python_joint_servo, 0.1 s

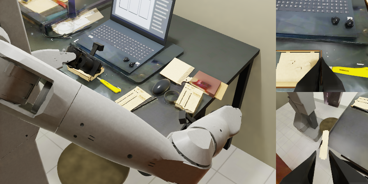R joints -40 -53 67 63 -23 34 90, 479 -341 6, -47 59 -66, 83 55 -9, 35. L joints 5 26 -32 -101 60 40 -48, 564 152 26, 64 2 -77, 4 -100 0, 2. Camera -237 -768 1025, 55 48 -68, 65 -76 -1
right.servo_j([-0.703, -0.922, 1.174, 1.095, -0.400, 0.587, 1.563])
right.gripper.move(0.035)
left.servo_j([0.087, 0.452, -0.557, -1.764, 1.039, 0.693, -0.840])
left.gripper.move(0.002)

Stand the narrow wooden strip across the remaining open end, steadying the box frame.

right.servo_j([-0.707, -0.921, 1.168, 1.091, -0.403, 0.590, 1.559])
right.gripper.move(0.036)
left.servo_j([0.087, 0.451, -0.556, -1.761, 1.043, 0.699, -0.843])
left.gripper.move(0.000)
